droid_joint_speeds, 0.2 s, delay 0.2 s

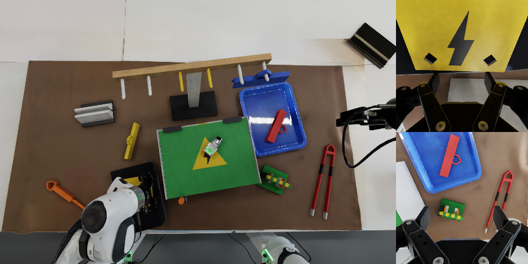R joints -1 -1 -1 -87 -1 86 5, 546 -424 382, -1 -1 -100, -12 -99 1, 87. L joints -3 -26 -34 -159 -40 140 -103, 327 180 68, 4 -23 -97, 98 19 -1, 75. Camera 454 18 866, 15 -2 -99, 0 -100 2

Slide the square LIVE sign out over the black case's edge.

[0.00, 0.00, 0.00, 0.00, 0.00, 0.00, 0.00, 0.01, 0.05, -0.12, 0.01, -0.09, -0.04, 0.01, -0.10, 0.15]
